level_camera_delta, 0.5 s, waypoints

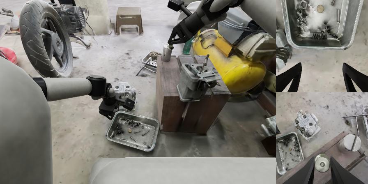R 135 261 522, -51 77 37, 59 0 81, 23. L -126 555 379, 0 100 -1, -24 -1 -97, 63. Base. Camera 723, 0 73 68, 100 1 0

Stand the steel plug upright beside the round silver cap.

R611529553502519501489 L509551492500504501501 B500500500
